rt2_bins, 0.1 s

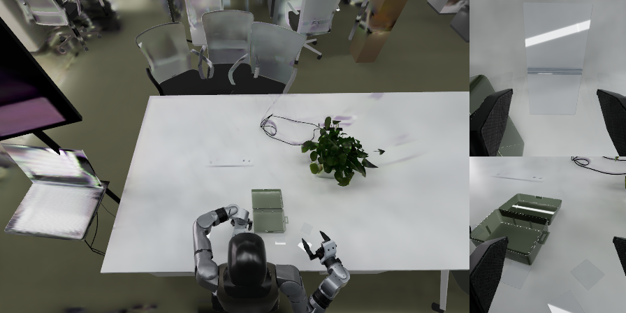R 164 -284 181, 90 35 -26, 35 -94 -6, 82. L 250 15 33, 1 0 -100, 28 96 0, 69. Camera -89 29 1192, 55 1 -83, 0 -100 -2

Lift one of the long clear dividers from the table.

0 128 128 128 128 128 128 0 128 128 126 128 128 128 42
